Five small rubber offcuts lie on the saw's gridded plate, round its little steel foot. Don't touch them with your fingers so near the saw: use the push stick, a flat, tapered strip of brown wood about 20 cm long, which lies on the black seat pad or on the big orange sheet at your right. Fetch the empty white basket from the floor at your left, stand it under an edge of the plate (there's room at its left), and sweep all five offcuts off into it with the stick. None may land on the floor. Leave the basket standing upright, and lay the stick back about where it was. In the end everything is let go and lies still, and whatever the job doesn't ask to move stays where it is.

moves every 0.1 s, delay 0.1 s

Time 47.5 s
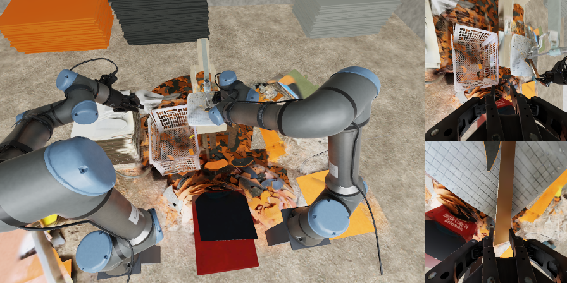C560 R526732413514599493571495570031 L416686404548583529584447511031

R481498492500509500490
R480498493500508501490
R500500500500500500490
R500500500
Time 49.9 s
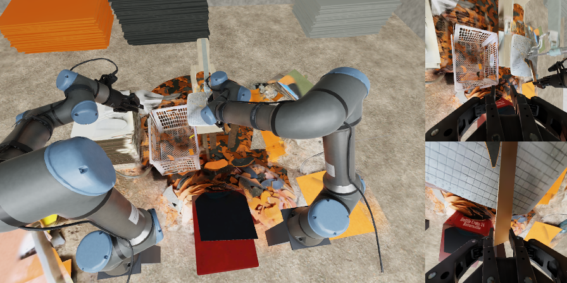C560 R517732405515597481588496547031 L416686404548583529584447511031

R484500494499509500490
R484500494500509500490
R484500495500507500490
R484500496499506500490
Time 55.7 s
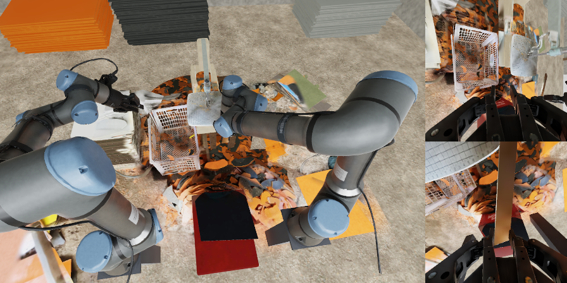C560 R519720381495597476597500477030 L416686404548583529584447511031

R503499498
hold
hold
hold
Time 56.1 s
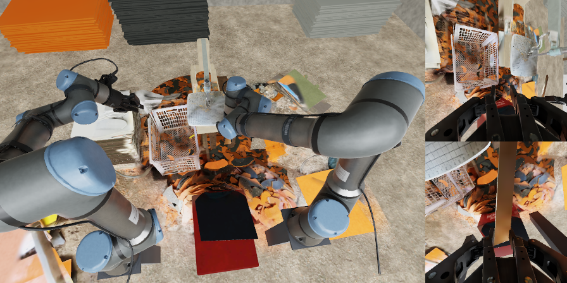C560 R519720381495597476597500477030 L416686404548583529584447511031

R502503504
R509511513500502500490
R521523528501505500490
R535536543501507500490
R549548554501509500490
R565560560501510500490
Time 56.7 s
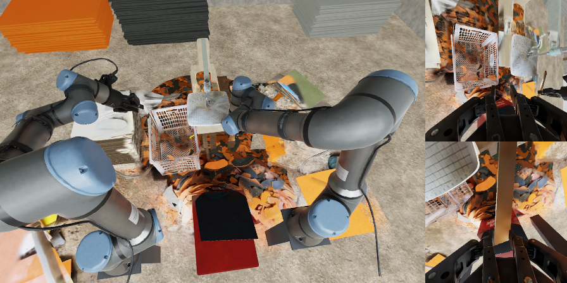C560 R530731394493597478595500470030 L416686404548583529584447511031

R583571561501512500490
R601582558501513500490
R618590550501515500490
R580560528501510500490
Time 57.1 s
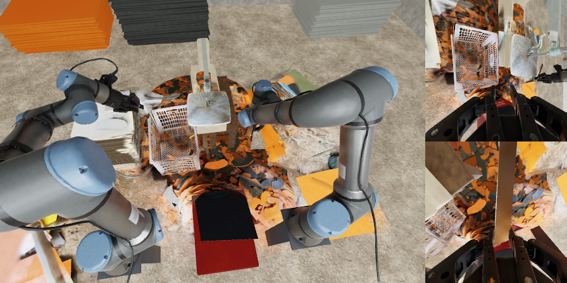C560 R563758416489598481589501455030 L416686404548583529584447511031

R589564518501510500490
R605575508501512500490
R596568505500511500490
R596568491500511499490
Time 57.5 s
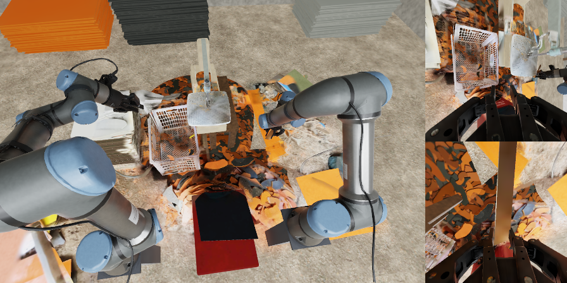C560 R599784420487598483581501442030 L416686404548583529584447511031

R607578476501512499490
R597569476501511499490
R590568461500510500490
R593573445500511500490
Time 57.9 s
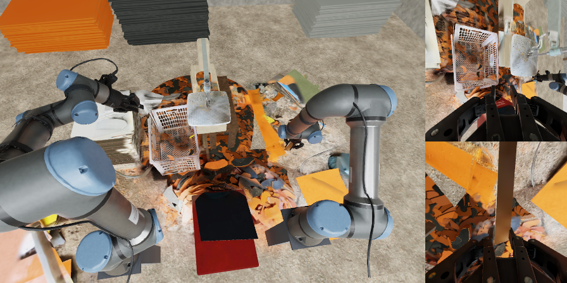C560 R629805413486598486575501433030 L416686404548583529584447511031

R583566449500511500490
R571563439500510499490
R567565427500511499490
R560558432500510499490
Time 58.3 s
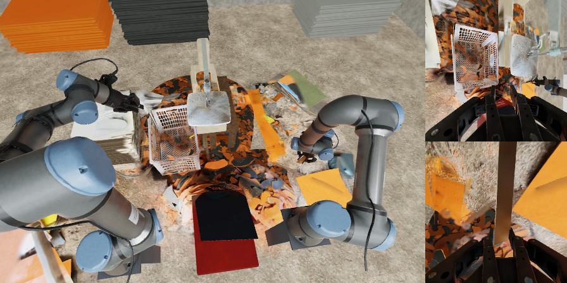C560 R664835386484598488562501422030 L416686404548583529584447511031

R546552431500509500490
R539551425500509500490
R545566399500512500490
R529554411500510500490
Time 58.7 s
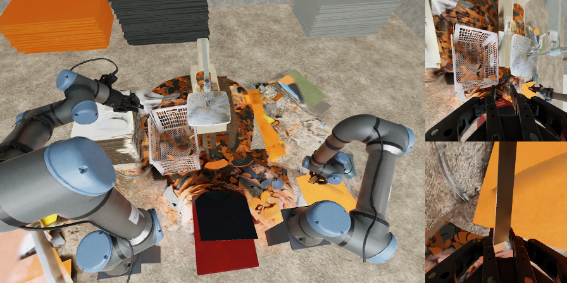C560 R677852362483598490553501415030 L416686404548583529584447511031

R517543426500508500490
R509531445500506500490
R503519465500504500490
R501508485
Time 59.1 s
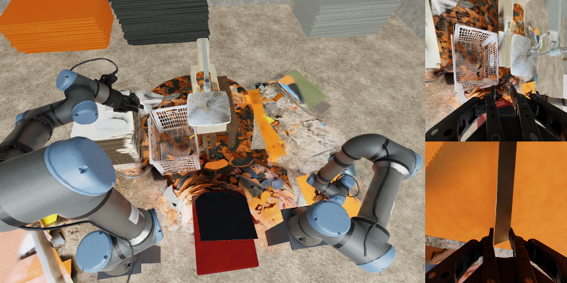C560 R682865340483598492546501411030 L416686404548583529584447511031

R500502495
hold
hold
hold
R500500499500500500527
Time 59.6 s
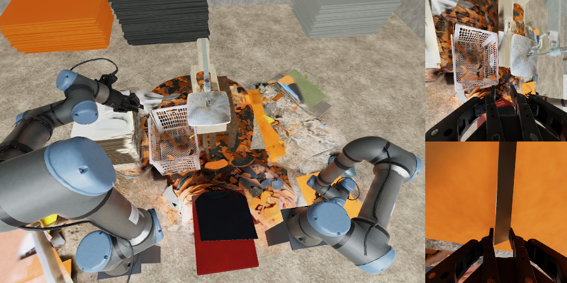C560 R682865339483598492546501411030 L416686404548583529584447511031

R500500499500500500527
R500500500500500500527
R499500500500500500519
R499500500500500500507
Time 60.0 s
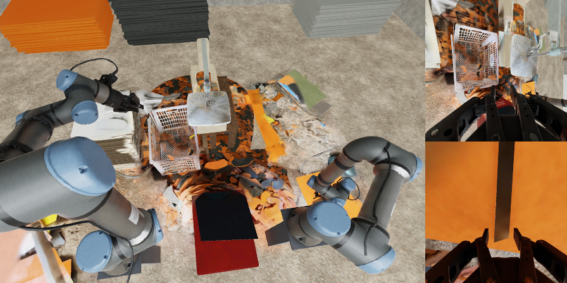C560 R682865339483598492546501411057 L416686404548583529584447511031

hold
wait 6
R500494500
R500488500
R501487501
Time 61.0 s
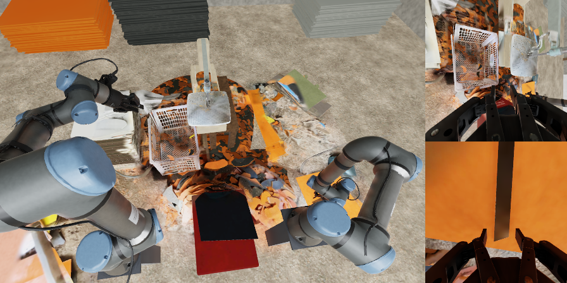C560 R682864339482598492546501411057 L416686404548583529584447511031

R502492502
R502498502
R502499501
R502499502
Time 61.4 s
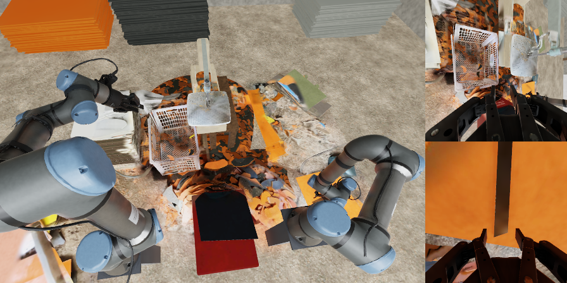C560 R682862339483598492546501411057 L416686404548583529584447511031

R501499501
R501499501
hold
R500492501500500498500
R498472502502499494500
R495445502504499489500
R492422501507499485500
R490412500508500484500
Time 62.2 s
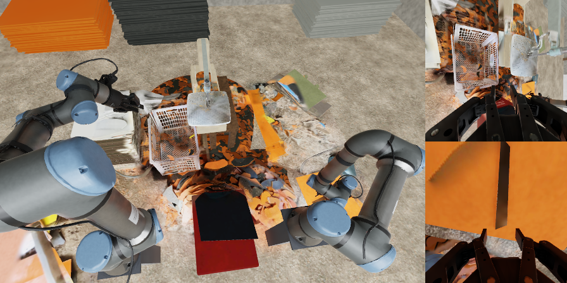C560 R681846339494600496547499411057 L416686404548583529584447511031

R490418498508500486500
R493442498506501490500
R497473499503500495500
R499493500
